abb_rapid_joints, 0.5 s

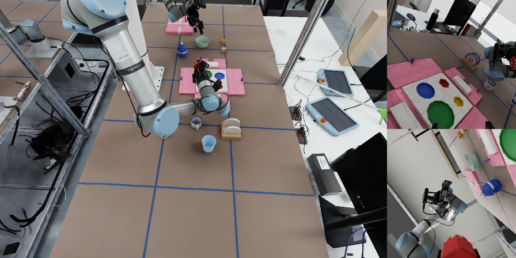R joints 44 -59 65 58 130 159, 382 -177 280, -25 97 0, -49 -12 -87, 41. L joints -33 -90 -108 -178 -101 -54, 380 217 247, 32 -82 -48, -64 -56 53, 63. Camera 401 -1120 1004, -2 56 -83, 100 4 0
T_ROB_R: MoveAbsJ [44.0,-59.5,65.5,58.1,130.1,159.0], vmax, fine, tool0;
T_ROB_R: g_MoveTo 41.0;
T_ROB_L: MoveAbsJ [-32.5,-89.9,-107.8,-177.5,-100.7,-54.3], vmax, fine, tool0;
T_ROB_L: g_MoveTo 63.1;

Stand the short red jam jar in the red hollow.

T_ROB_R: MoveAbsJ [44.0,-59.4,65.4,58.1,130.2,159.1], vmax, fine, tool0;
T_ROB_R: g_MoveTo 1.3;
T_ROB_L: MoveAbsJ [-20.6,-114.1,-91.1,-189.2,-88.4,-45.4], vmax, fine, tool0;
T_ROB_L: g_MoveTo 62.6;
